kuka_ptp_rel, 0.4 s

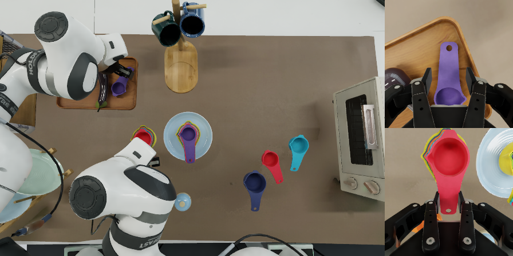R joints 37 32 20 -87 -21 119 60, 433 157 92, 14 -1 -99, 10 -99 2, 34. L joints -11 39 -7 -78 2 126 12, 749 254 49, 12 -6 -99, -43 -90 1, 54. Camera 461 -5 753, 11 0 -99, 0 -100 0

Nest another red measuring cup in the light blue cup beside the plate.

R: PTP_REL {A1 0.16, A2 0.44, A3 -0.31, A4 -0.50, A5 -0.17, A6 0.93, A7 0.20}
R: GRIP(0.0)
L: PTP_REL {A1 0.05, A2 0.60, A3 0.03, A4 -0.53, A5 0.06, A6 1.12, A7 0.04}
L: GRIP(53.5)
